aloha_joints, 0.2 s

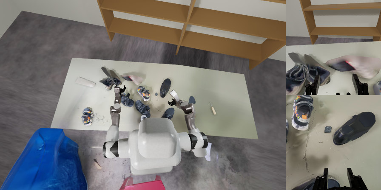R joints -16 22 1 -112 -14 51 40, 382 -239 170, 50 25 -83, 48 -87 2, 42. L joints -3 14 12 -76 -11 3 -1, 578 235 196, 95 -14 -28, -16 -99 -4, 70. Camera -2 49 1435, 35 -2 -94, -9 -100 -2
[-0.047, 0.245, 0.208, -1.326, -0.192, 0.049, -0.009, 1.00, -0.281, 0.390, 0.024, -1.951, -0.244, 0.897, 0.694, 0.59]

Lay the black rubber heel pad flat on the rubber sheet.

[-0.047, 0.245, 0.208, -1.326, -0.192, 0.049, -0.009, 1.00, -0.312, 0.417, -0.019, -1.995, -0.265, 0.947, 0.711, 0.59]
